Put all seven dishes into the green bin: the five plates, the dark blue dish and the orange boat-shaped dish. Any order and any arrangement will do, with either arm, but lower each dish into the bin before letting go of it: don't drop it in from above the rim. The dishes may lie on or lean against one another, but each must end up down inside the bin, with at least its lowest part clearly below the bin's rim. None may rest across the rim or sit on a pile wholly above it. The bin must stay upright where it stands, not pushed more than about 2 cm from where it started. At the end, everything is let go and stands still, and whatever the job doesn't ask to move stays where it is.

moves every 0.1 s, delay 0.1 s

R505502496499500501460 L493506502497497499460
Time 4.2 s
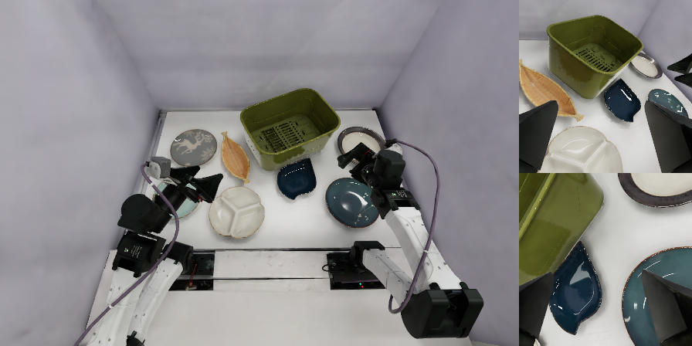C561 R583669359501548588584547473088 L465634333549494587580463452088

R510505492498501501460 L486512505494494497460
R518509484497501502460 L475522507490490495460
R523512478496501502487 L470529507486488493486
R518511480496499502491 L477525502488492493491
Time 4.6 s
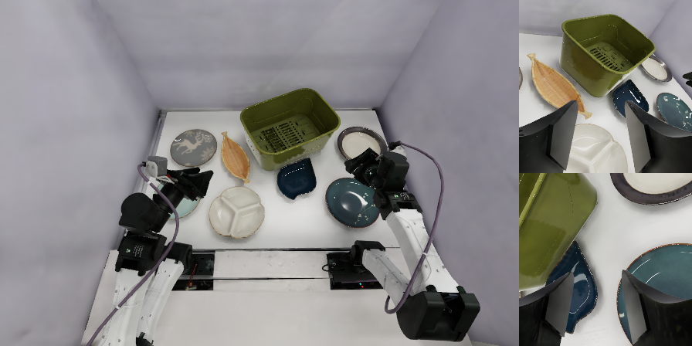C561 R588671356504549587582549469043 L457639336537500593584458466043

R517513478495498503500 L481525498488493491500
R516515476495497503500 L480527496487493490500
R515516478495498503500 L482523496489494491500
R514516476495497503500 L480525495488492491500
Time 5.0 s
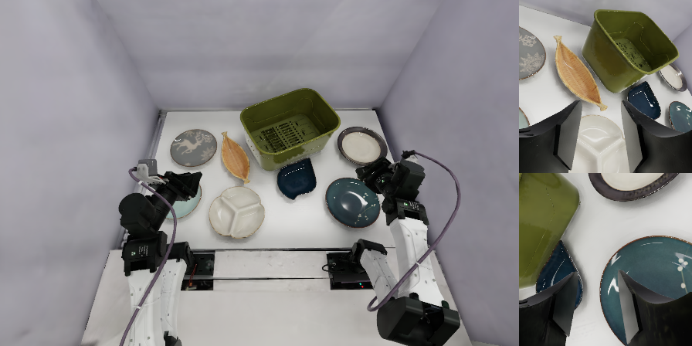C561 R597673349507552585579550463043 L447647337524509597584449484043

R513514475495496504500 L482528493488493490500
R510512479496496503500 L485525493490494491500
R512514477496497504500 L481527492489492491500
R509515476497495504500 L482528491489492490500
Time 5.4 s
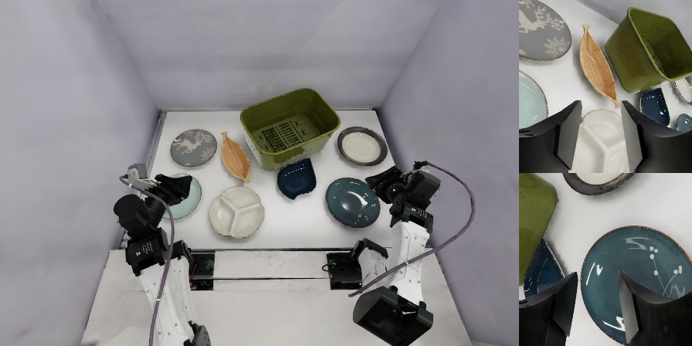C561 R603677343508556583576550459043 L440655336514518597581442499043

R506513480497495504500 L484523491491493492500
R510513478497497503500 L482527490490492491500
R507513478497495504500 L482529489489492491500
R506512480498495504500 L484526491490493492500
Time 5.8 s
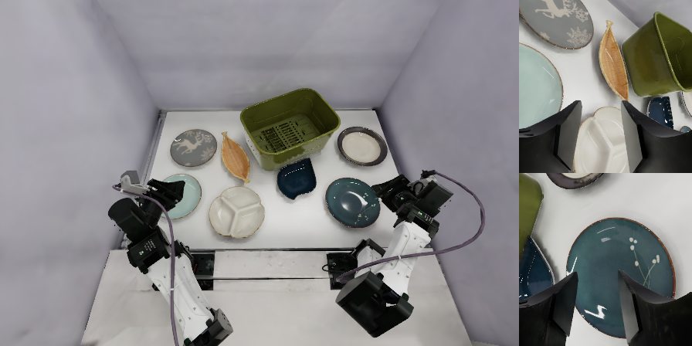C561 R610680335509559580573551455043 L430663333500528596574435519043

R510514477497497505500 L482530490489492490500
R508514477498496505500 L481530488489492490500
R505511481499496504500 L483527489491493491500
R508510479500497504500 L482528487491492491500
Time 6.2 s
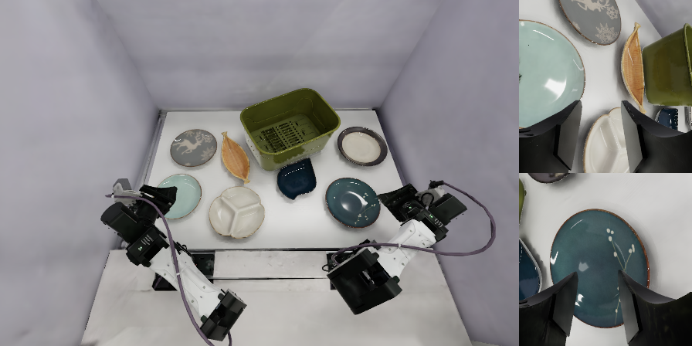C561 R616685328510563577569552449043 L422672330490539592564432536043

R507508479501496504500 L483528486491492491500
R506506482501496504500 L484524487493493492500
R507503483502497504500 L482525485492492491500
R506498487503495502500 L482527484492491490500
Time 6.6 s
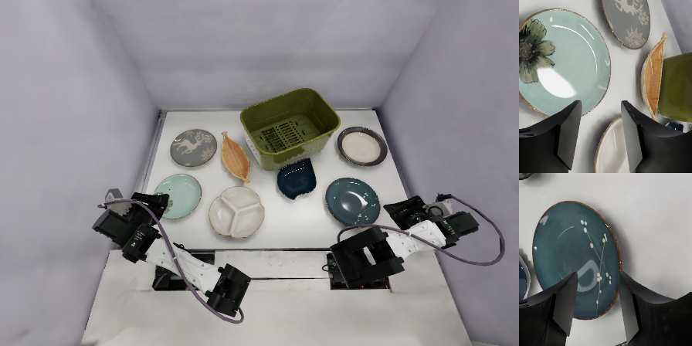C561 R619690321509566575565554446043 L415679326483547586554431548043

R506493491504496501500 L485522486494492491500
R504496495504497500500 L484523484493490490500
R498499500504496500500 L483521482492490490500
R497498502505497500500 L486517485493491492500
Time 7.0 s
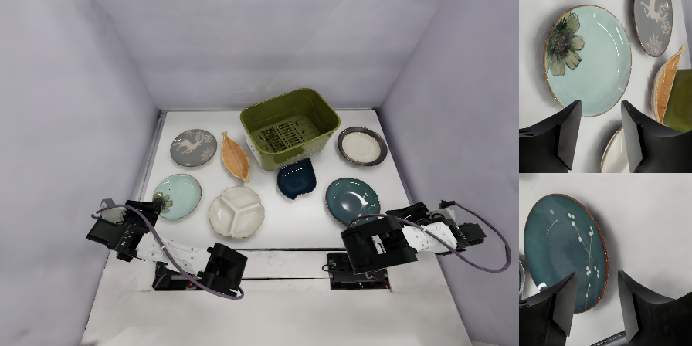C561 R622692318507566575565554446043 L408687320478557579538431561043

R492505506505498501500 L488517486493491492500
R489511509505498502500 L492514490494491493500
R488511510504498502500 L493511492495492495500
R493504509504499501500 L496512497496494496500
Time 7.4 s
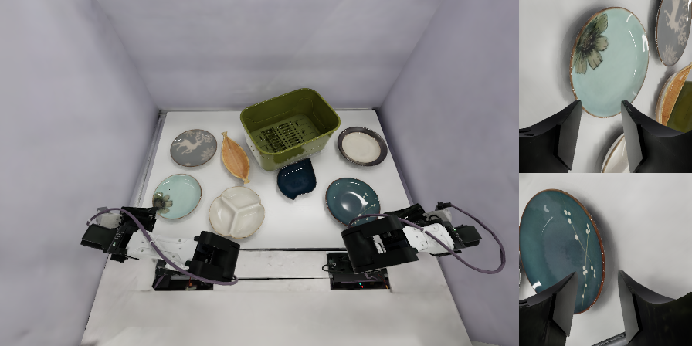C561 R619696318505566575564556447043 L405690318477563574530433567043

R499497507504499500500 L499513501498495497500
R500496505504500501500 L500512504499497498500
R498497504503500502500 L500510506
R497497504503500502500 L498507506
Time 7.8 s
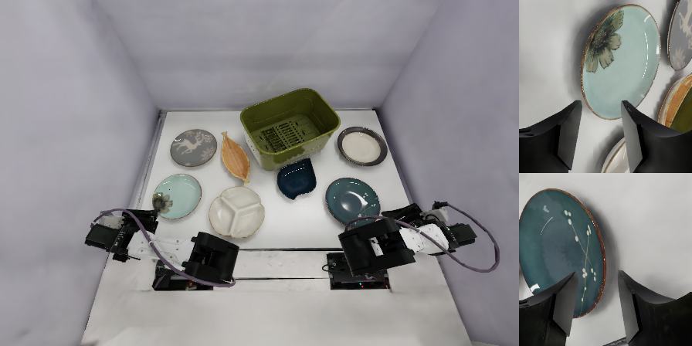C561 R620696319507565576566554447043 L406695318477567571525434570043

R497497504503500502500 L497506506
R497497504503499502500 L497505506
R497498503503499502500 L497504506
R497498503 L497501505502498501500
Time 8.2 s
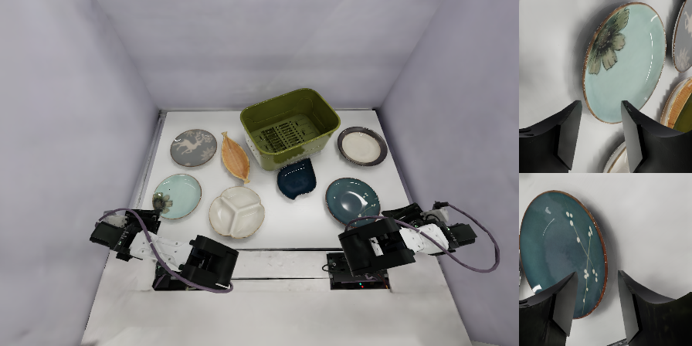C561 R620695320506564577565556448043 L406698319478567570524434571043

R498499502 L496499504502498502500
L496497503
L497497503
L498497502
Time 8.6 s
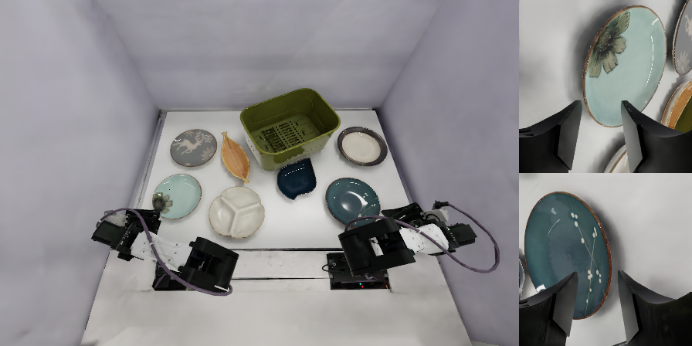C561 R619695320506563578565557449043 L406698319476567570524434571043

L499498502
L499498501
hold
hold
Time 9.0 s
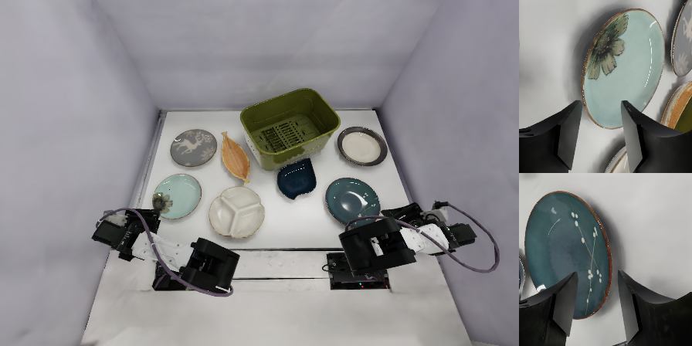C561 R619695320505563578564557449043 L405698320475566571524433571043

hold
L501505500
L502511500
L502516500
L502516501
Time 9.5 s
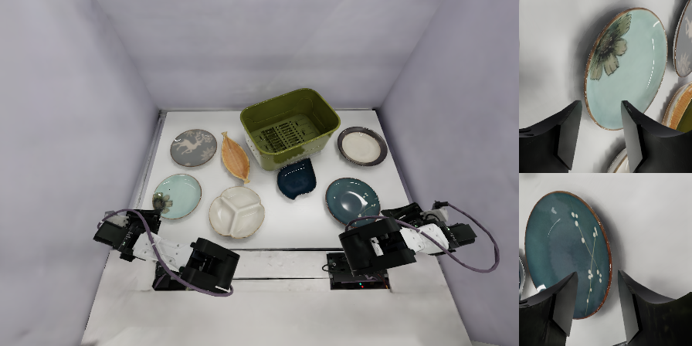C561 R619695320505563578564557449043 L406701319476567571523433571043

L500514502
L499513504
L499511505
L498510506
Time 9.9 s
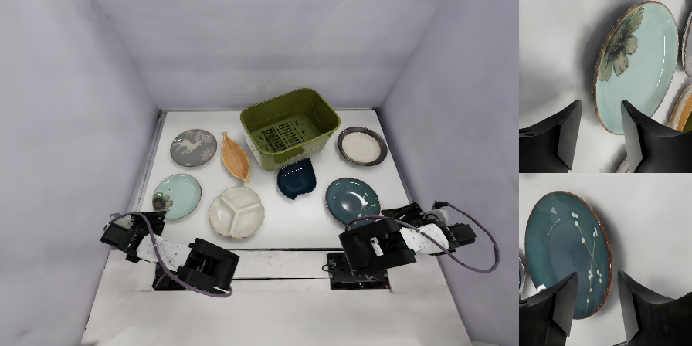C561 R619695320505563578564557449043 L407706320476565572525433570043

L498508508500499501495
L498507509500499500495
L497504507
L496504506499497501494
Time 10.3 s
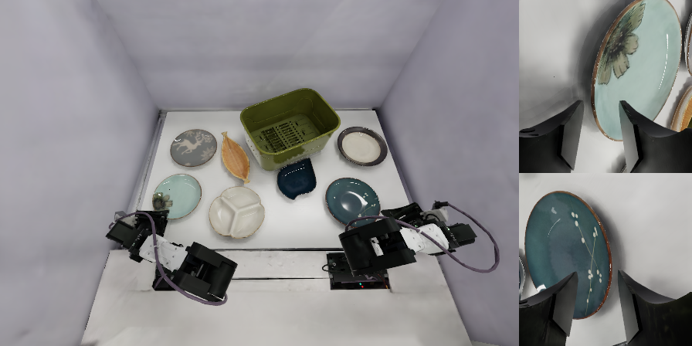C561 R619695320505563578564557449043 L408708323477565572525432569038

L497504506499497501494
L498504505
L498504504
L496504504
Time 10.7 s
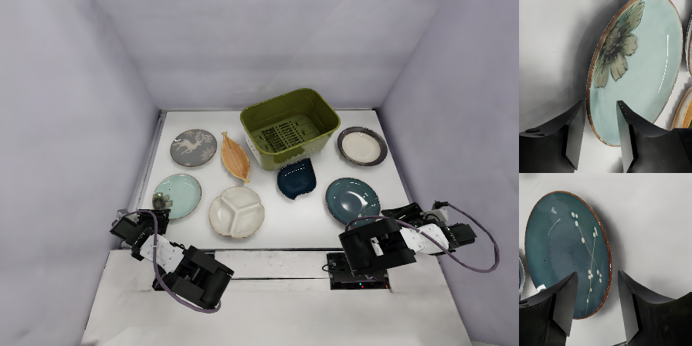C561 R619695320505563578564557449043 L409709325477565572525432569033

L497504505499498501494
L498504505499499501494
L497503503499498501495
L496501501
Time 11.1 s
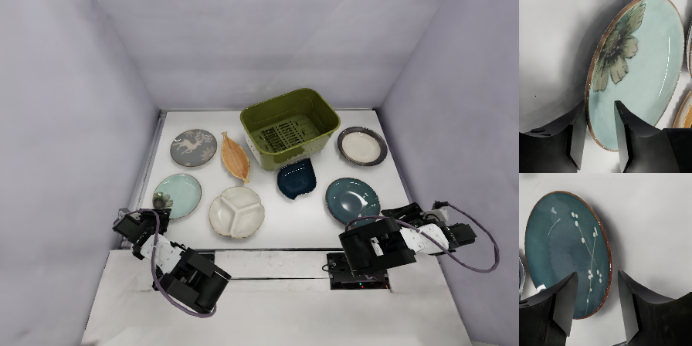C561 R619695320505563578564557449043 L409710326477566572525433570028

L496500500
L497500500
L497500500
L497500500
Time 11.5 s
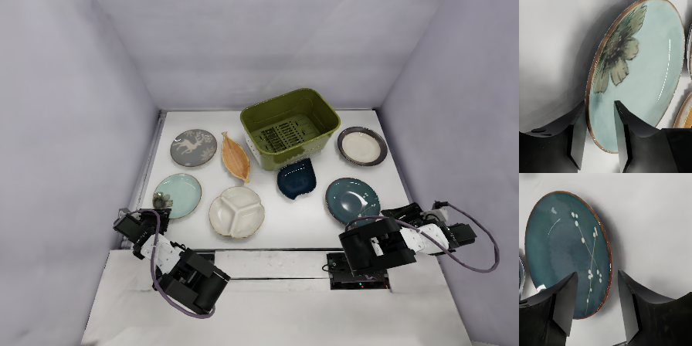C561 R619695320505563578564557449043 L408710326476565572524433570028

hold
hold
hold
hold
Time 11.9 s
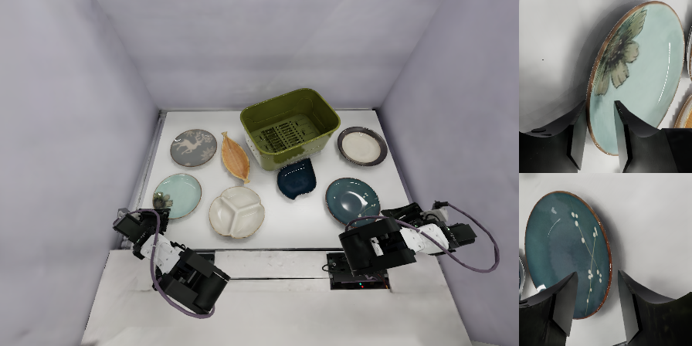C561 R619695320505563578564557449043 L408710326475566571524433570028

hold
L501500500500500500473
L501499500500500499473
L501499500501501499483
L502500499499501499494
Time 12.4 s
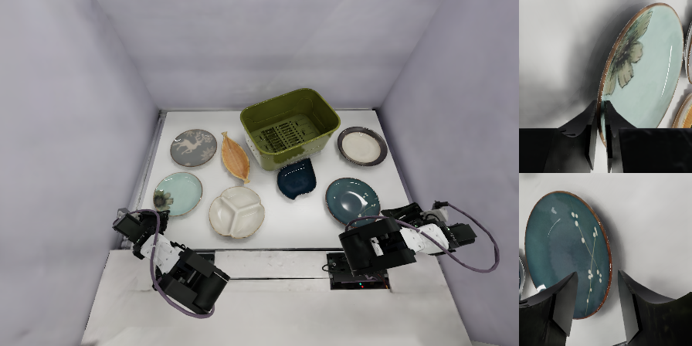C561 R619695320505563578564557449043 L408710326475565572524432570007

L501493499499501500494
L502487499499501500494
L502470500499502500494
L504457500
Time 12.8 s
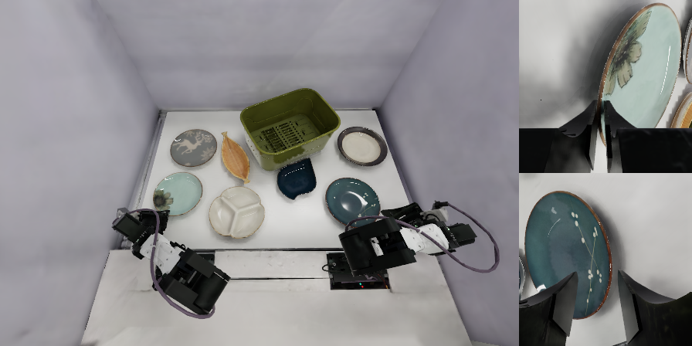C561 R619695320505563578564557449043 L408707327475565572524432570005

L511445509499506498500
L520438517499509497500
L530432530503513496500
L534431536505512495496
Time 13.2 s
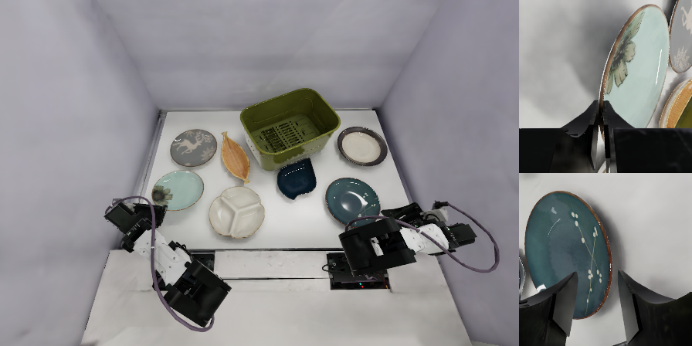C561 R619695320505563578564557449043 L412693330482568571532436570005

L536435538505510494496
L535437538505507493496
L535436540506506494496
L535435542508504494496
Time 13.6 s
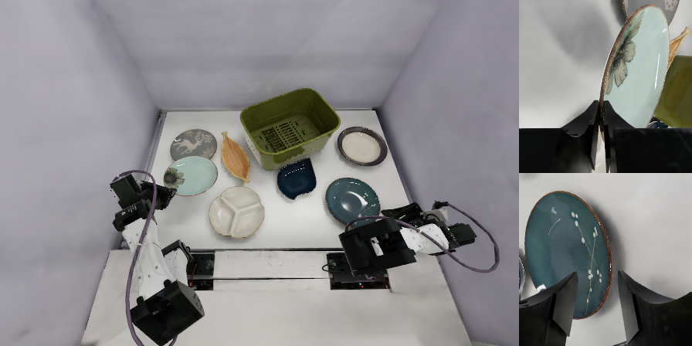C561 R619695320505563578564557449043 L425679340497570571540436565005

L537435545509504495496
L538435546510504495496
L540436547510503495496
L541436547511503495496
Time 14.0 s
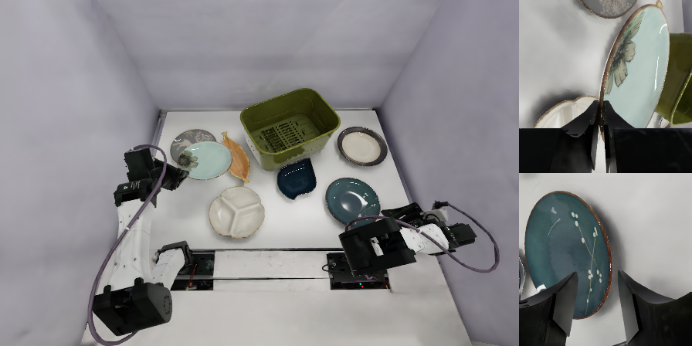C561 R619695320505563578564557449043 L438666352506571570546435561005

L538442544511502496496
L535447540511501496496
L531451537510500496496
L521458528510499495496
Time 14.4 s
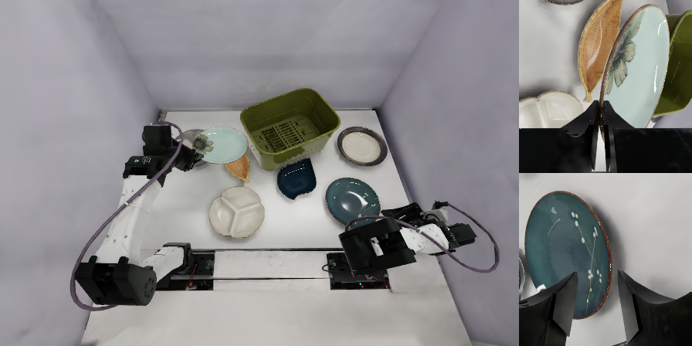C561 R619695320505563578564557449043 L451658362512571570550435557005

L522459529511499495496
L526460530511501495496
L534456536511502496496
L529457531512502495496
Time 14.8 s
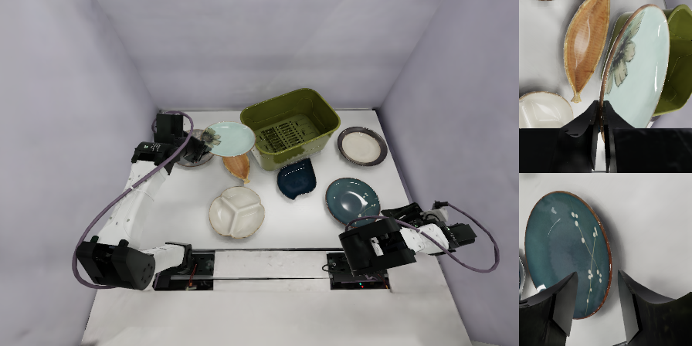C561 R619695320505563578564557449043 L458656369513572568553436556005

L529459530512501495496
L529462530511501495496
L535460536511501496496
L529462531511501495496
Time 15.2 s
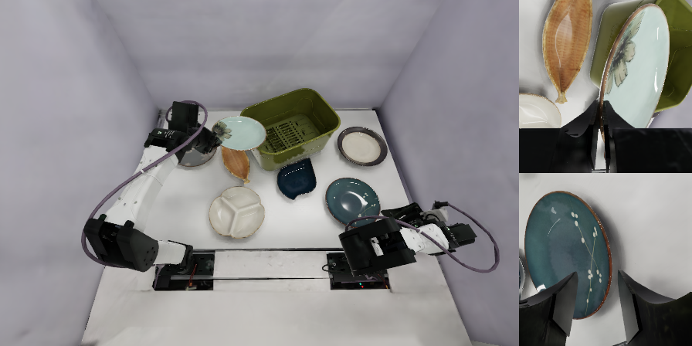C561 R619695320505563578564557449043 L469654376516572567557438554005

L531464529511501495496
L531465528511501495496
L537463535511502495496
L530464530511501494496
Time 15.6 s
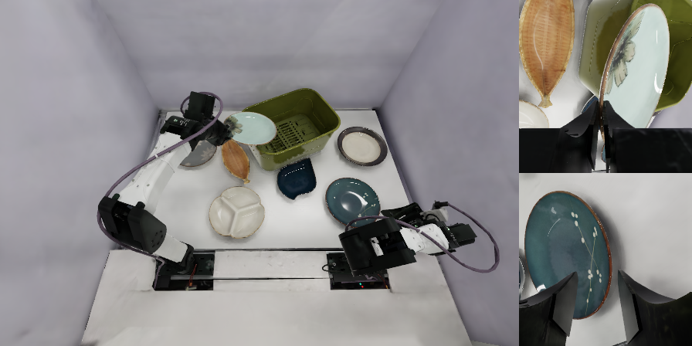C561 R619695320505563578564557449043 L478654383518573566561439551005

L532466528511501494496
L532467527510501495496
L539465533511502495496
L531465529511501494496
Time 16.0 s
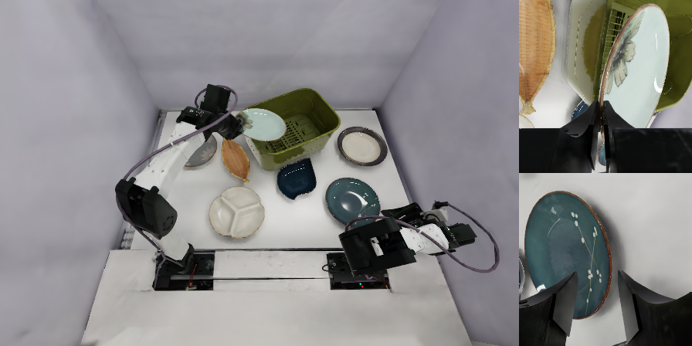C561 R619695320505563578564557449043 L488655389520573565564440548005

L532469526510501493496
L530469524510501494496
L533467527511501494496
L532467527511501493496
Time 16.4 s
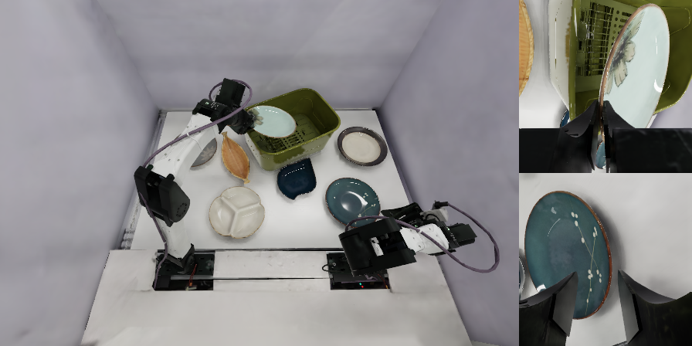C561 R619695320505563578564557449043 L495656394520573565566441546005

L528468521510501493496
L522467518510500493496
L518465516510500493496
L516465515510500493496
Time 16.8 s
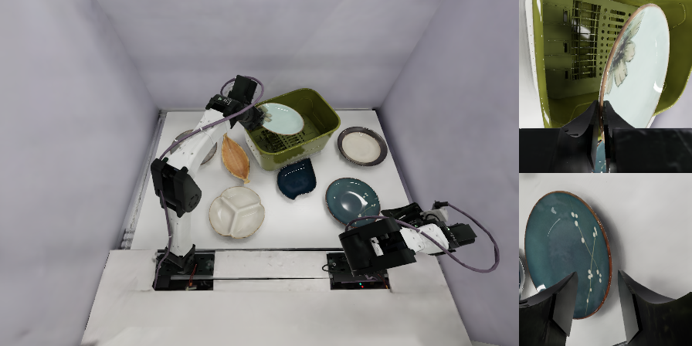C561 R619695320505563578564557449043 L502658398522574564568441544005

L514464514510500493496
L513465513510499493496
L513466513510499493496
L513466513510500493496
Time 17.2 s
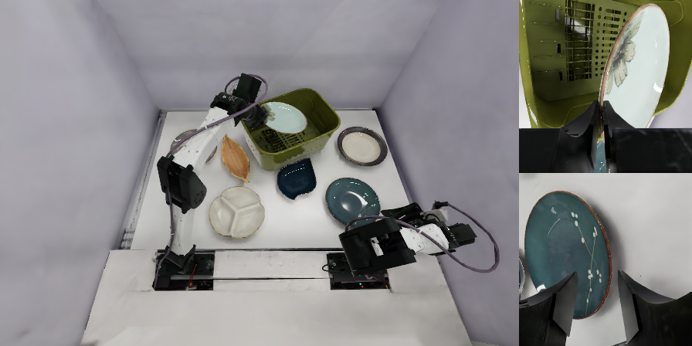C561 R619695320505563578564557449043 L504658400523574564569442543005

L512465512510500493496
L510465511510499493496
L508464509510499493496
L506463508510499492496
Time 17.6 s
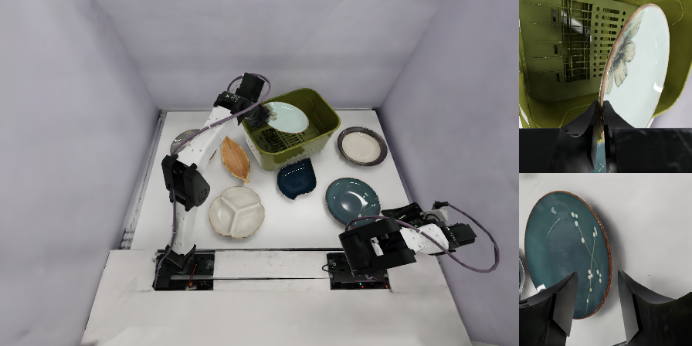C561 R619695320505563578564557449043 L506659401523574563569442543005

L506463508510499492496
L506463509511499492496
L505463509511499492496
L505464509510499492496
L505465508510499493496
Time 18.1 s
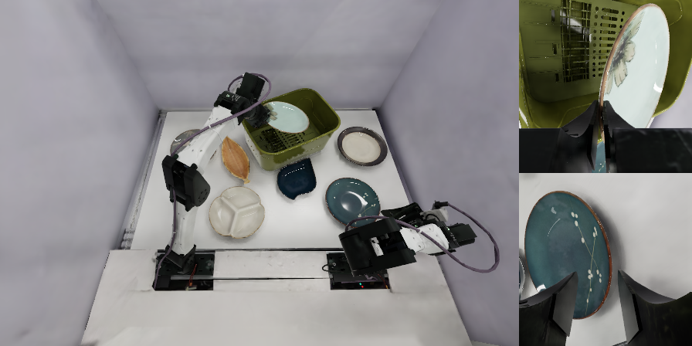C561 R619695320505563578564557449043 L507656402524572565568440541005

L504470507508499494496
L502480504506499496496
L500489500503499498496
L498495498
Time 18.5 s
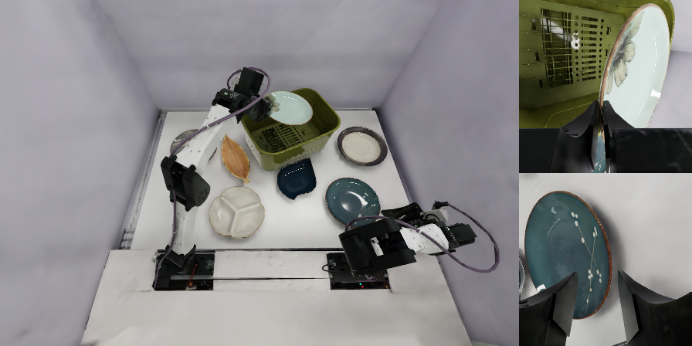C561 R619695320505563578564557449043 L508650404526566570565434538005

L498497496
L498499496
L499502497
L500506498
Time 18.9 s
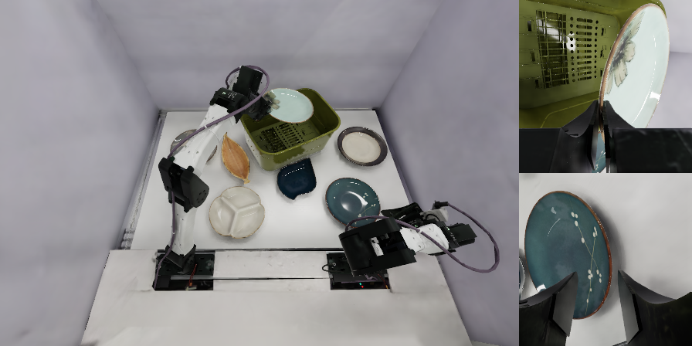C561 R619695320505563578564557449043 L508647403527565571564433537005

L500509499
L500509500
L500507500
hold
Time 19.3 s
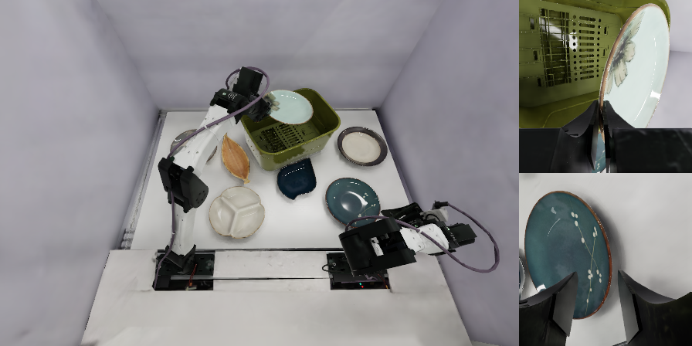C561 R619695320505563578564557449043 L508649403527566570565434538005

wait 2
R498506501 L503506503499501501496
R497512502 L505513505498502502496
R496517502 L509524509497503505496
R499517503 L513536514496505507496
R502515504500501497500 L516550517495506510496
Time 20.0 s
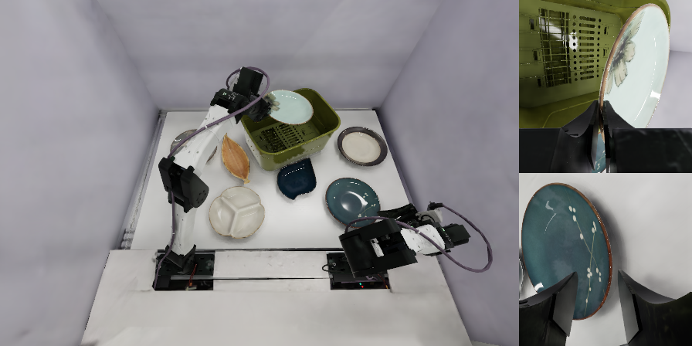C561 R616699320503563577563559449043 L509650404527566570565434537005

R503514505500501496500 L516561516493507512496
R505510504500501496500 L511551511494506510496
R505508504501501496500 L509546510495507510496
R505508505501502496500 L508543510496507510496
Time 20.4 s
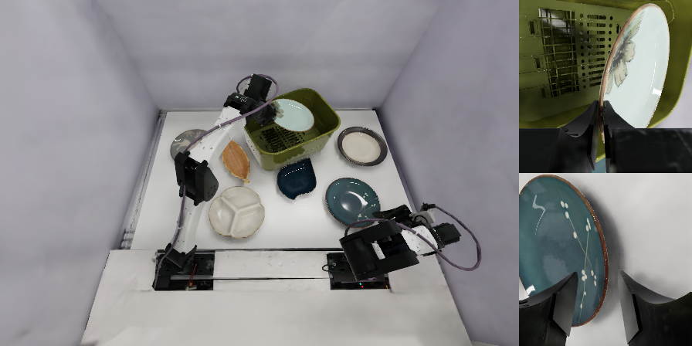C561 R615704321503564577564558449043 L513665409525572565573442536005

R503507504501501497500 L507533509497506508496
R501506505501501497494 L507543507496506509496
R502504506501501497494 L506551504494507511496
R502504505501501497495 L504546503494506510496
